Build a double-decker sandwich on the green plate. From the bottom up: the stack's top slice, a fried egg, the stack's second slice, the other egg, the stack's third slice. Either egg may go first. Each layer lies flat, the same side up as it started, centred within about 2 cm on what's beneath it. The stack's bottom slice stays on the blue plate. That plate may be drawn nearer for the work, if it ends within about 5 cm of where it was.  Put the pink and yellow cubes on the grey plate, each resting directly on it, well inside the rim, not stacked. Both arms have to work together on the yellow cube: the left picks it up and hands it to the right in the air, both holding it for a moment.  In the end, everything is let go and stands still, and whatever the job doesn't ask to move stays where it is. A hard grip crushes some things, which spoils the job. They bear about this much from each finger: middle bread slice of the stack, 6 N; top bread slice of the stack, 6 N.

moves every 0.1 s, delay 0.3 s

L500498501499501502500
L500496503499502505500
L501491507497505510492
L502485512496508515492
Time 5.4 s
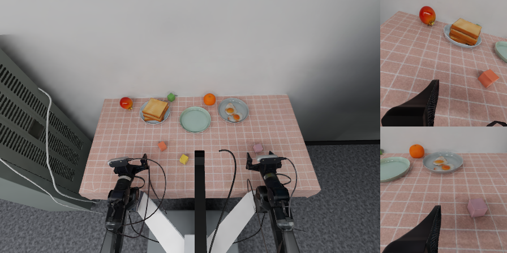C558 R575714342495539592600498506097 L430715341505542591598480504097

L503481518497511518489
L504480522497512520492
L504483526497513520490
L505484528497514520493
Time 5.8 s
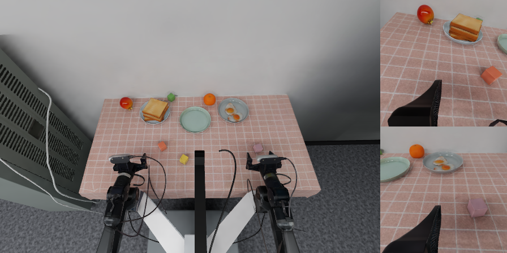C558 R575714342495539592600498506097 L430713343505548587600493499086

L506488531497515520490
L506490533496515520492
L506494536496516520489
L507497537497516519493
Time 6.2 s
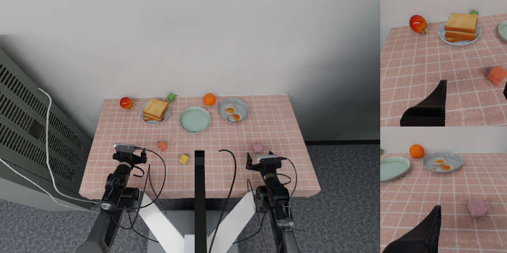C558 R575714342495539592600498506097 L431709351505555583598515484074

L508501538497516518490
L507503538497515517493
L507504536496515516490
L508504534495515516493
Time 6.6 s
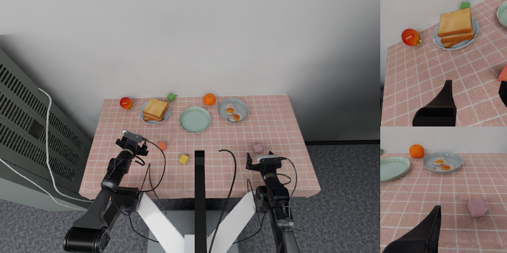C558 R575714342495539592600498506097 L433708360506561579589533468062

L507503531495516516491
L507502529494516516493
L507504526493516516490
L506504525492516516493
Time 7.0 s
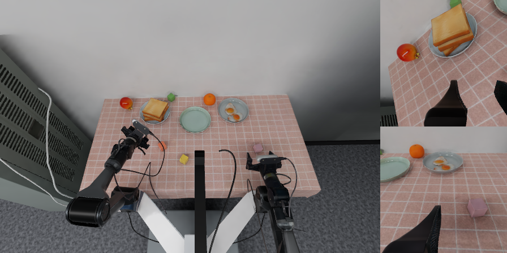C558 R575714342495539592600498506097 L435710373506568573572548449048

L506505524492516516491
L506506524493517516493
L506506525493518516490
L506506525493519516493
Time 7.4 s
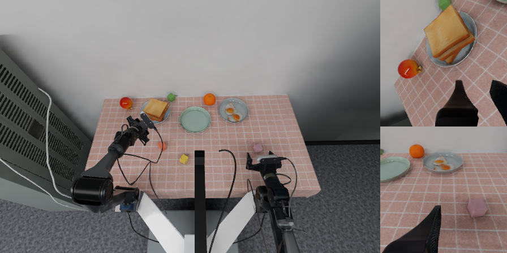C558 R575714342495539592600498506097 L436711382505575566552555434036

L507506525493519516491
L508506524494519515493
L507506524494519514490
L507506525494519515493
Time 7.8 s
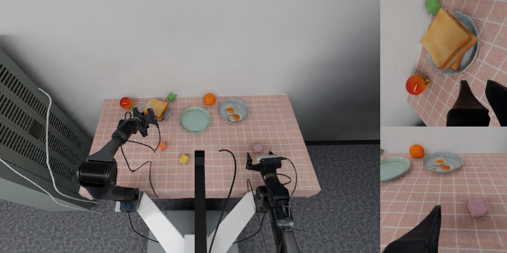C558 R575714342495539592600498506097 L437712390504579561529557424026

L506506524495519514491
L506506521495517512494
L505506516496514510500
L505505513497512508500
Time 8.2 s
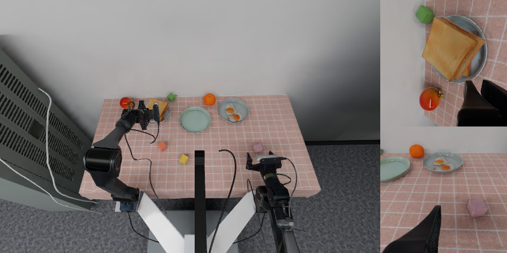C558 R575714342495539592600498506097 L439713398503583556504556417013

L505505511497510506500
L504504509497509506500
L504504508497508505500
L504504507498506504500
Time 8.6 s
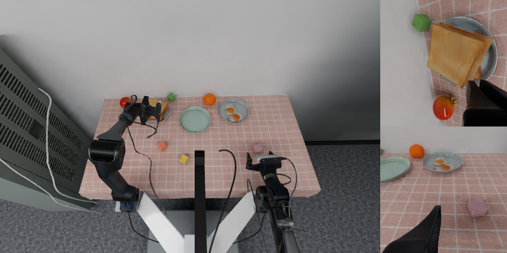C558 R575714342495539592600498506097 L440714405502585553483552416008

L504504507498506504492
L504504507498507504492
L504504504498506503500
L503503502498504502500
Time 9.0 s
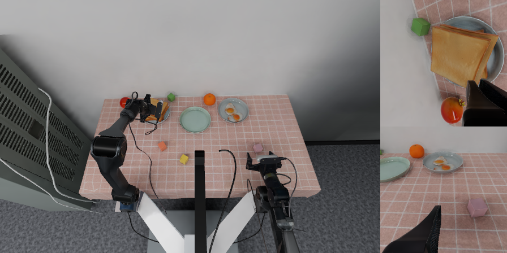C558 R575714342495539592600498506097 L440714408502586551475550417000

L503503500
L503503500
L503503499
L503503499
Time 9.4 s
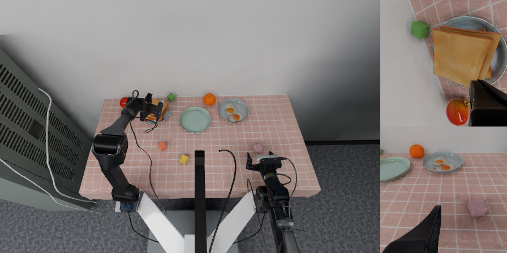C558 R575714342495539592600498506097 L440715409501586551469549418000

L503502499
L502501500
hold
hold
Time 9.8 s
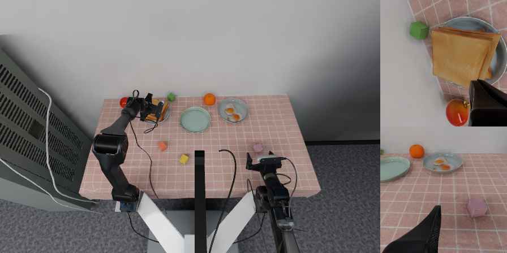C558 R575714342495539592600498506097 L441715409502587550469548418000

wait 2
L502502506499500500500
L504503512497500500500
L508506524494500501500
L510508532492501501500
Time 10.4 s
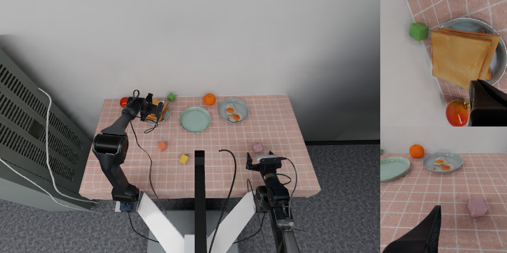C558 R575714342495539592600498506097 L441715409502587549469547418000

L508507525494500501500
L507508525494500501500
L509509530493500501500
L506507525495500501500
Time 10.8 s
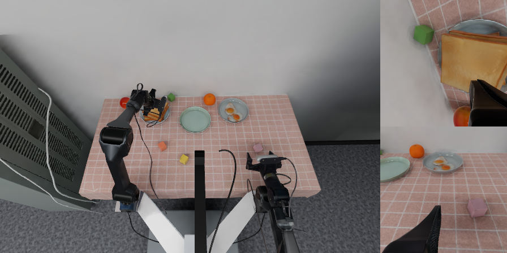C558 R575714342495539592600498506097 L444717418502590544468542415000

L507509525495500501500
L508509529496500501500
L509509532
L508512528
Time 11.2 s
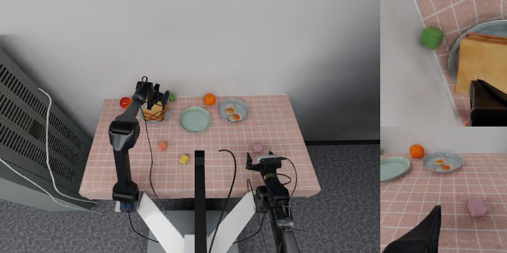C558 R575714342495539592600498506097 L447720428501592539466537413000

L505515519499500501500
L502517512
L500515504
L498511500
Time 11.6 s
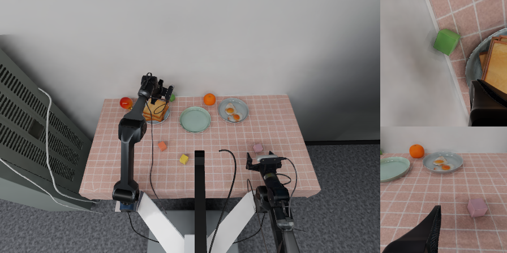C558 R575714342495539592600498506097 L451725439502593536465534413000

L496505497
L494500495
L493494494502498500500
L492491493503497500500
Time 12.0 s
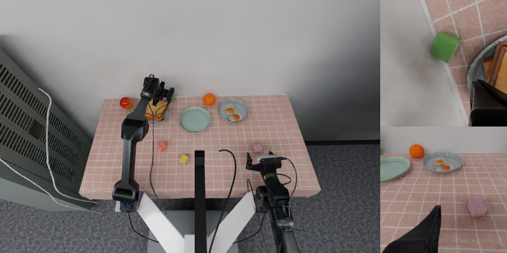C558 R575714342495539592600498506097 L451731438501594533465531412000

L491492493503497499500
L490493493503497499500
L489493493502496499500
L489493492502496499500
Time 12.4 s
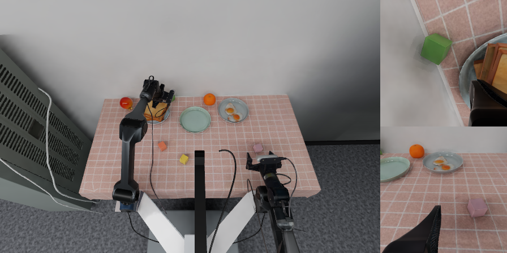C558 R575714342495539592600498506097 L450731435501594533465531412000

L489493492502496499500
L489494492503496499500
L490494493503496499500
L490494493503496499500
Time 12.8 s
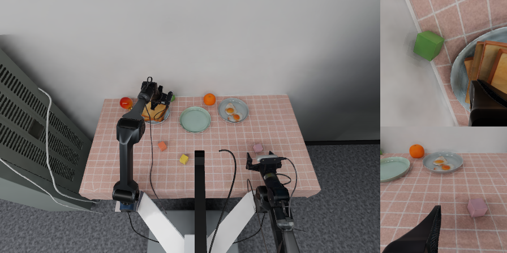C558 R575714342495539592600498506097 L448731431501594533467531411000

L491493495503496499500
L492493497503496499500
L494494500503497499500
L495494501503498500500
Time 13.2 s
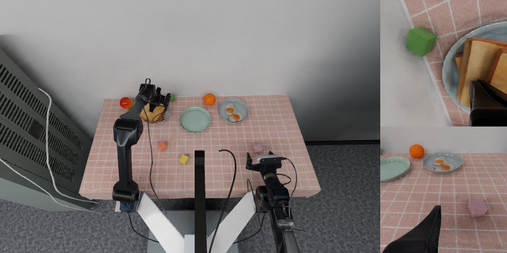C558 R575714342495539592600498506097 L446731428501594533469532410000

L496489503
L496484505
L495477502503498500500
L494472498503498500500
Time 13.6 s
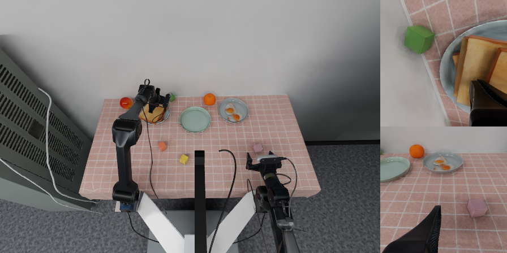C558 R575714342495539592600498506097 L446730428501594534471533410000

L491473485504498500514
L487475476506497499506
L484481467507497499506
L483484465509498500500
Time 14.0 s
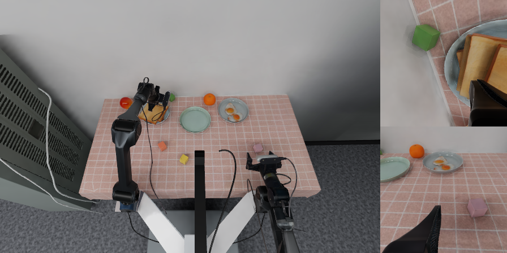C558 R575714342495539592600498506097 L446724427501593536471535411004

L487488476508498500500
L489491479509499500523
L490493480510499500523
L490494479509499500511
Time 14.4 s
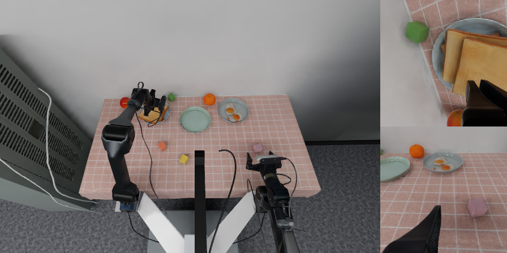C558 R575714342495539592600498506097 L442720415501591541473539412009

L491494486508500500500
L492498491508500500529
L493501493508500500529
L495502494507499500516
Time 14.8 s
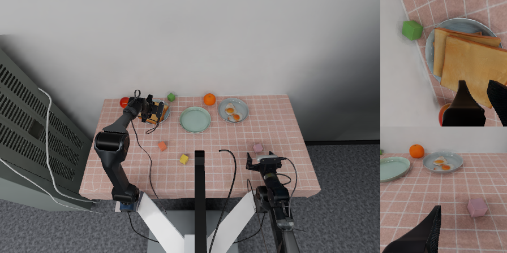C558 R575714342495539592600498506097 L440719408501588547474545415032

L495502495507499500500
L496500496506499499500
L496501498506499500514
L496502500506499500514
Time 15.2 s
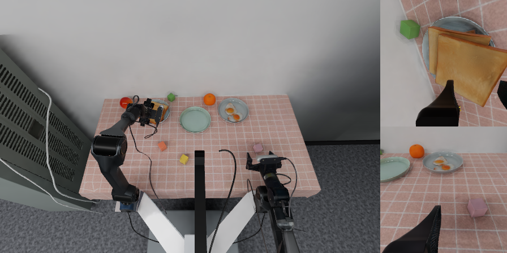C558 R575714342495539592600498506097 L439721405501586551473550418060

L496502501506499499507
L497500501505499500500
L497497501504500500500
L497496501
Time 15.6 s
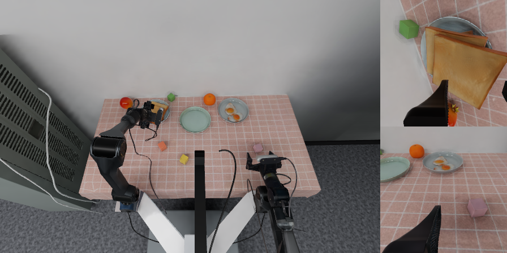C558 R575714342495539592600498506097 L439723404502584554473552419074

L497496501
L497496501
L497495501
L497496501
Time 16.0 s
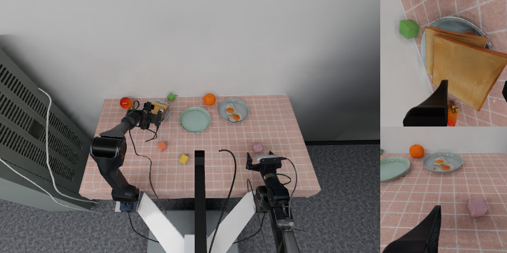C558 R575714342495539592600498506097 L439724404502583555473554420074

L498497501
hold
hold
hold
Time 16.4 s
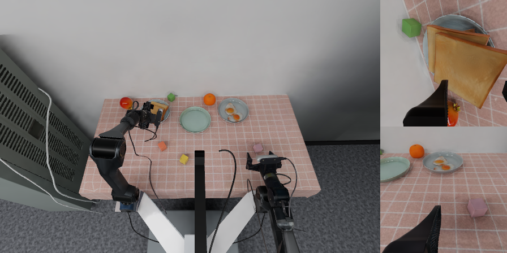C558 R575714342495539592600498506097 L438722404502582557473555421074

hold
R499497502498499499500 L499501499502500500488
R499493504497499499500 L499501498503500500488
R497485512494498498500 L496502496508500500483
R495477520492496497500 L494502494512500501488
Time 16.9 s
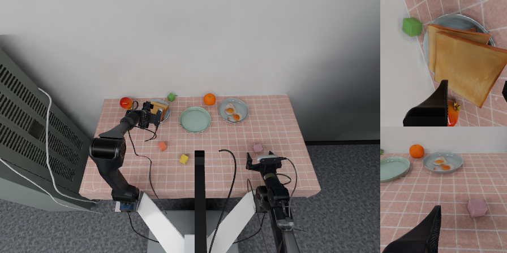C558 R575714342495540592600498506097 L438722404502582557473556421071

R493474531491495496500 L494505496514501501494
R491477538490494495500 L495506499514501501500
R493484530494496496500 L497504502510501500500
R492491532495496496500 L499505506506501500500
